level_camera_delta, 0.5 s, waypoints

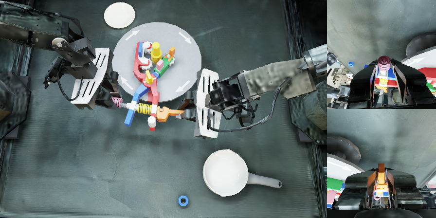R 37 651 213, -49 87 4, -9 0 -100, 10. L -119 647 242, 28 93 -22, 20 17 97, 23. Camera 776, 0 95 33, 100 0 0

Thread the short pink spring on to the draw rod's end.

R499499500500500501490 L508500497499499496477
